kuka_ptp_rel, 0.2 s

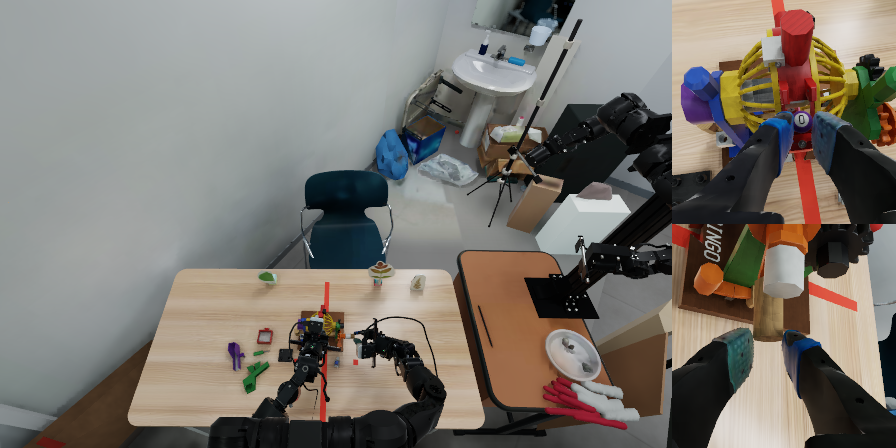R joints 37 41 -69 50 -12 10 41, 350 -128 97, 45 74 -50, 76 -4 64, 15. L joints -9 -3 39 98 1 29 54, 342 -4 172, 77 -13 -63, -17 -99 0, 11. Camera -68 -62 1273, 62 0 -78, -1 -100 -1

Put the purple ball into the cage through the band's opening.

R: GRIP(0.0)
L: PTP_REL {A1 0.13, A2 -0.01, A3 -0.04, A4 0.08, A5 0.09, A6 -0.03, A7 0.05}
L: GRIP(24.0)
